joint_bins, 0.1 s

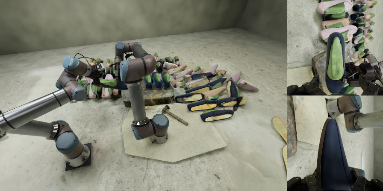R joints 94 -63 68 -42 -74 -75, 424 -64 201, -78 22 -58, -55 20 81, 67. L joints 31 -120 123 -132 -79 60, 372 40 306, 47 -45 -76, 74 -26 62, 88. Camera -480 -52 890, 70 -19 -69, -26 -97 0

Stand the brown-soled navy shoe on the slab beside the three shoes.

128 128 128 128 128 128 84 129 134 131 118 127 129 197
